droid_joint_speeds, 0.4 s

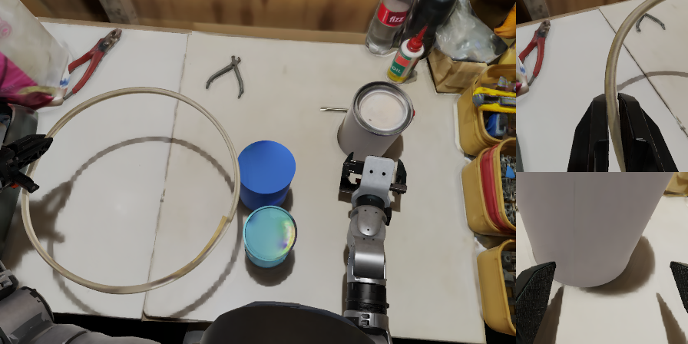R joints -21 5 -5 11 -10 20 -8, 389 -154 43, 92 -14 -35, -9 -98 16, 82. L joints -14 67 39 30 -12 30 -76, 283 398 186, 79 -29 -53, -34 -94 1, 7. Camera 98 29 732, 32 5 -95, 16 -99 0

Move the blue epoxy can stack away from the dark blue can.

[0.43, -0.20, 0.05, -0.48, 0.13, 0.04, 0.52, 0.00, 0.00, 0.00, 0.00, 0.00, 0.00, 0.00, 0.00, 1.00]
